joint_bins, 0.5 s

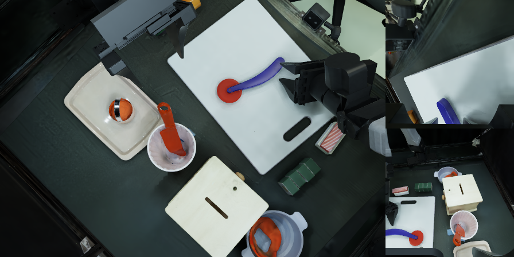R joints -1 75 87 -52 1 0, 66 -123 299, 16 76 -64, 98 -20 0, 73. L joints -33 107 53 6 4 102, -166 27 33, -34 -57 -75, 50 57 -66, 37. Camera 149 20 757, -10 -9 -99, -66 75 0

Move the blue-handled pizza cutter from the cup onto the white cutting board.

128 128 128 128 128 128 252 129 95 125 97 130 129 186
